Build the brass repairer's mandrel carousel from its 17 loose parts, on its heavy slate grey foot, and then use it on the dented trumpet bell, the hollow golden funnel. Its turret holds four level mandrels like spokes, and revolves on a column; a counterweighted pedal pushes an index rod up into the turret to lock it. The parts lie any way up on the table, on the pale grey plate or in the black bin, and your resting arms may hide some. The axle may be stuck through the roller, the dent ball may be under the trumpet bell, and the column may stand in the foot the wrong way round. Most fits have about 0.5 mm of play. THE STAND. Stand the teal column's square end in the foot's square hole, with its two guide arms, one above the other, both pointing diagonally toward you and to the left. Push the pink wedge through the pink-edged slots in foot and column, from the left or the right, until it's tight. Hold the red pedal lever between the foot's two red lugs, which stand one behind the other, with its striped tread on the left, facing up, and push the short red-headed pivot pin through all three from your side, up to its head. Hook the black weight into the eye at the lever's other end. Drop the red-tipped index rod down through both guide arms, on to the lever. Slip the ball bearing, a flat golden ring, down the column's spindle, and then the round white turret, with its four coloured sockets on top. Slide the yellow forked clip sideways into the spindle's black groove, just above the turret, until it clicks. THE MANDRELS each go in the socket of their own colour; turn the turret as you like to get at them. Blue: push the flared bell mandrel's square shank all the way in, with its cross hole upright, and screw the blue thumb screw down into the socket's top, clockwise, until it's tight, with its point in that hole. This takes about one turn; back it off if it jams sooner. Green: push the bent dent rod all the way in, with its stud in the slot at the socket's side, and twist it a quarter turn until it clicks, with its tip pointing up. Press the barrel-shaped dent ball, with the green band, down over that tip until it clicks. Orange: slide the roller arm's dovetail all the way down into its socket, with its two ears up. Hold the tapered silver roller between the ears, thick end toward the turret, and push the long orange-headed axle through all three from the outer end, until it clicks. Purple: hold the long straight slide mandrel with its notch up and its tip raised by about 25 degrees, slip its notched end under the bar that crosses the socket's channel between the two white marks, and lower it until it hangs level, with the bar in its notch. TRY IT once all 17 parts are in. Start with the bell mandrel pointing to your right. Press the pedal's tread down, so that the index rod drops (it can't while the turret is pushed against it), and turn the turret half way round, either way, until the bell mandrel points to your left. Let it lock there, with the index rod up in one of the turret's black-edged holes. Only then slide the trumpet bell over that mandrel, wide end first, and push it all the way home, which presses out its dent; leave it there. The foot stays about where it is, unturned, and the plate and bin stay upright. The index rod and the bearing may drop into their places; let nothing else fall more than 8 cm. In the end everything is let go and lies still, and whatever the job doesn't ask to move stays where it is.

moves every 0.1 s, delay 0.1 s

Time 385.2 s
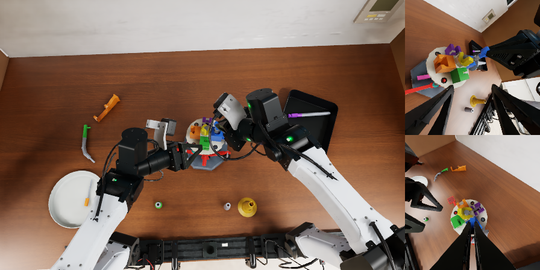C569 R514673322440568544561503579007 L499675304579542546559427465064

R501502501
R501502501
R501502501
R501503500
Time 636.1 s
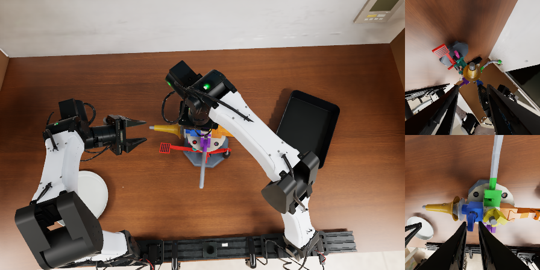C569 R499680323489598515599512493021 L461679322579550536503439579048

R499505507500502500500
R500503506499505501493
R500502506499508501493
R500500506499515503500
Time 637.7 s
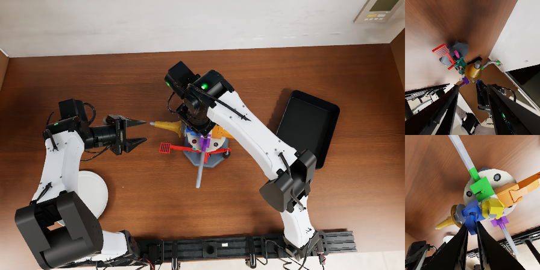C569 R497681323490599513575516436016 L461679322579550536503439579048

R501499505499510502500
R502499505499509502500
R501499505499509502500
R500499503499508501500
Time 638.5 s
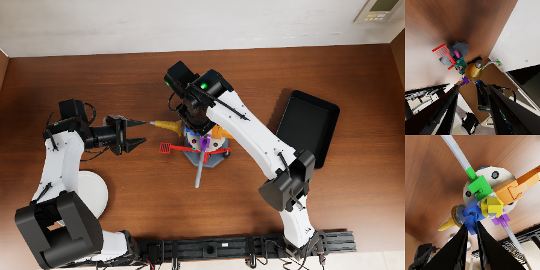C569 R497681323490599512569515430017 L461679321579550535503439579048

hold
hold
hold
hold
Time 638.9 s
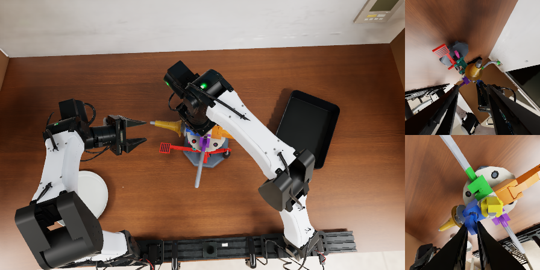C569 R497681323491599512569515429017 L461679321579550535503439579048

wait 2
R501499501503487498500
R502499501504474496500
R501498503506465495505
R500497505508461495505
R499492507510464497500
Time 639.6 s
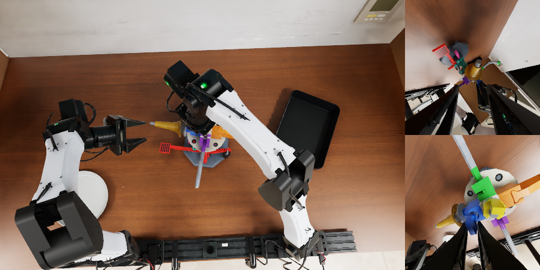C569 R497681323490599513579516441020 L461679321579550535503439579048

R498489506511467498500
R499482506513472501500
R499475506515476503500
R495470505517479505500
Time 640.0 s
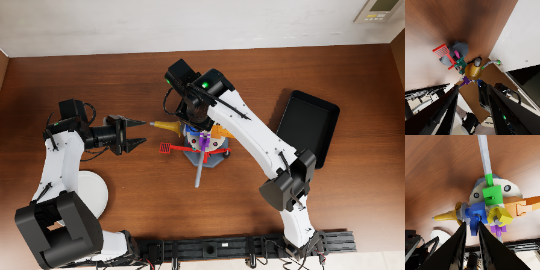C569 R497680325487598516591518462022 L461679321579550535503439579048

R490466503518480507500
R479467504518481508500
R470467506519482510500
R464477504516483509500
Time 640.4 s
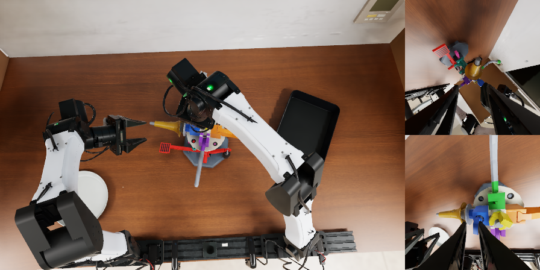C569 R496678327483596522593523473022 L461679321579550535503439579048

R456482502514483509500
R455490499511485507500
R455498497508486506500
R457505496505486505500
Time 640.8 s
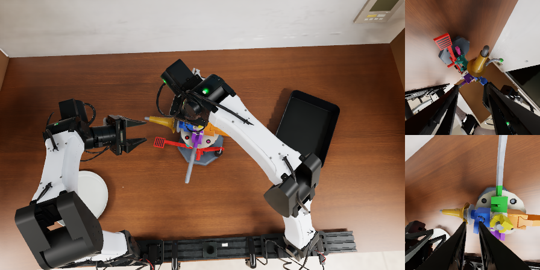C569 R491677330480593530594528478022 L461679321579550535503439579048

R457512494502486505500
R462517491500487504500
R467522488497487502500
R471523487496487501500
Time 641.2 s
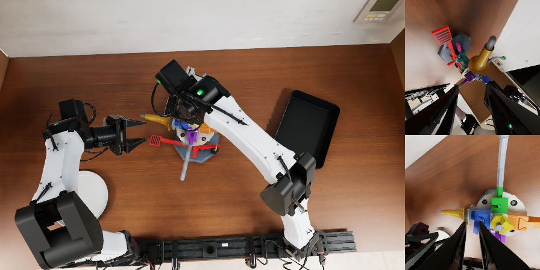C569 R487677332478592534593530480022 L461679321579550535503439579048

R473524487495488500500
R473524487495488500500
R473524487496488501500
R473524486496487501500
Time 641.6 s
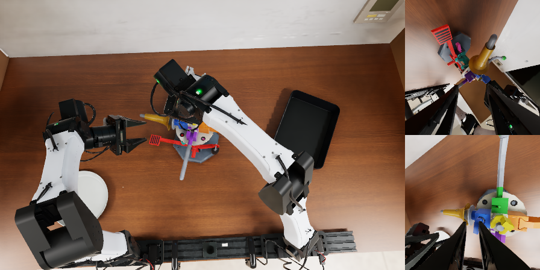C569 R487678332479592534593529480022 L461679321579550535503439579048

R473524486496487501500
R473524486496487501500
R473524486496487501500
R473524486496487501500
R473524486496487501500
R473524486496487501500
R473524486496487501500
R473524486496487501500
R473524486496487501500
R473524486496487501500
R500500500500500500500
hold
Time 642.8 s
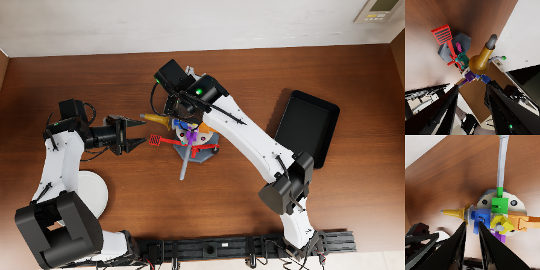C569 R487678332479592534593529479022 L461679321579550535503439579048

R498500500
R494501497501496500500
R494501497501494500500
R494501497501494499500
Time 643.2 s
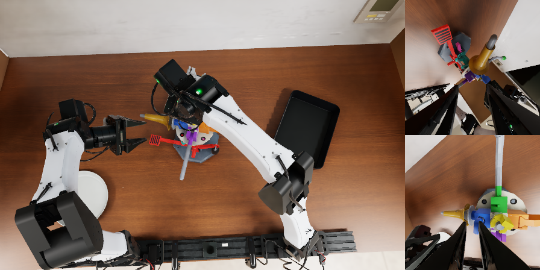C569 R487678332479592534592530475022 L461679321579550535503439579048

R494501497501493499500
R495501498501494499500
R496501499501495500500
R497501499501496500500
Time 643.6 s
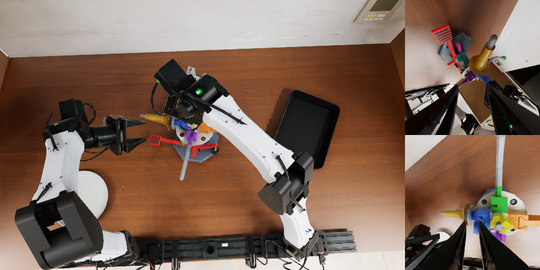C569 R487678332479592534593529477022 L461679321579550535503439579048

R497501499
R498501499
R498501500
R498501499
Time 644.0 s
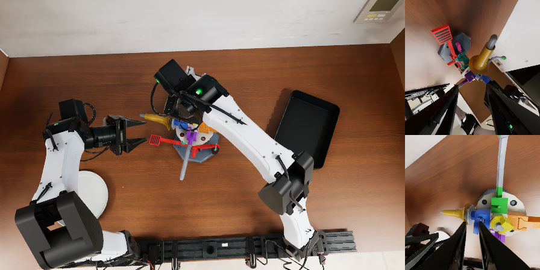C569 R487678332479592534593529479022 L461679321579550535503439579048

R499498499
R499496499
R500493499
R500490499
R500488498
R500485498
R501483498
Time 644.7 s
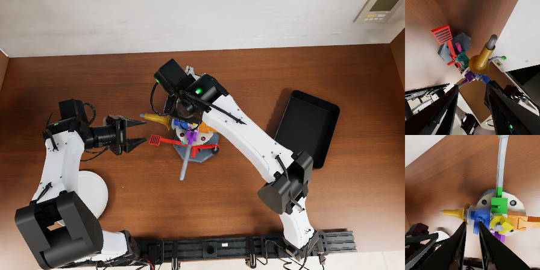C569 R487677332480592533594528480022 L461679321579550535503439579048

R501481498
R501481498
R503484497
R506493496
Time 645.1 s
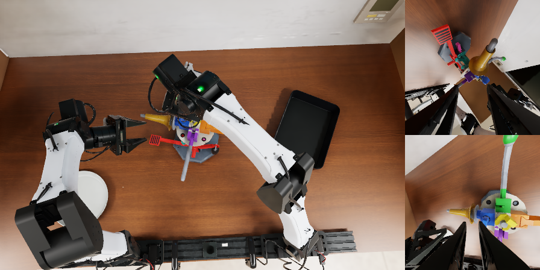C569 R486672333476591535593532481022 L461679321579550535503439579048

R506498496498501497500
R506500496498501497500
R506500496498501497500
R506499496498501498500
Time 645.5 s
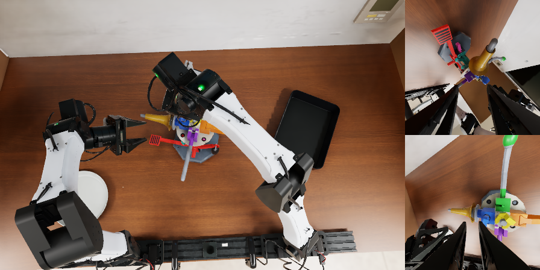C569 R486672333476591534593532481022 L461679321579550535503439579048

R506499496
R504498498
R503498499
R502499500
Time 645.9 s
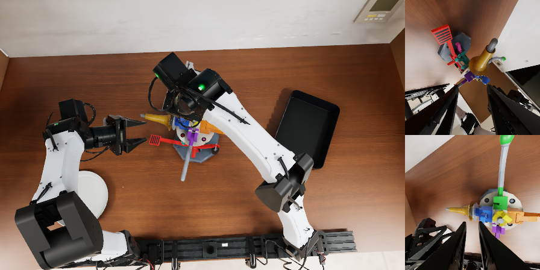C569 R487671331477592533593530481022 L461679321579550535503439579048

R502501500
R502501500
R502501500
hold
hold
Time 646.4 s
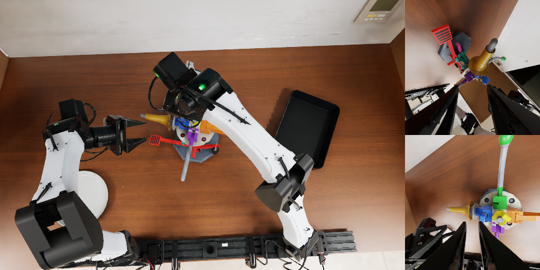C569 R487671331477592533593530481022 L461679321579550535503439579048

hold
L488500499
L476500497
L464507504505504502500
L460514514511509504500
L469515515513510504500
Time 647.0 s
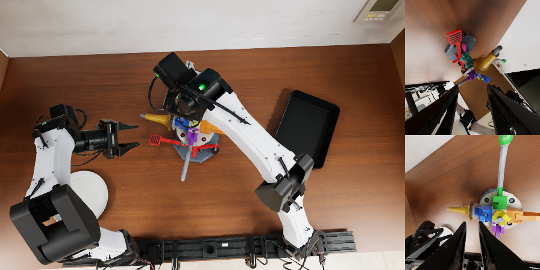C569 R487671331477592533593530480022 L455681319580551533501445583048

L476521518517514506460
L479526520519517507460
L482525519517515506473
L487528519517517507492
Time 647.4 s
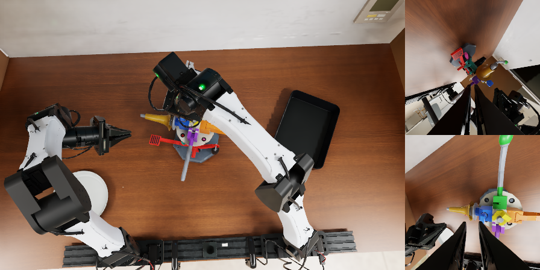C569 R487671331477592533593530480022 L448688323583549528512437577004

L491527522519519507500
L494531525520522508500
L498534524520523508500
L503534523520524508500
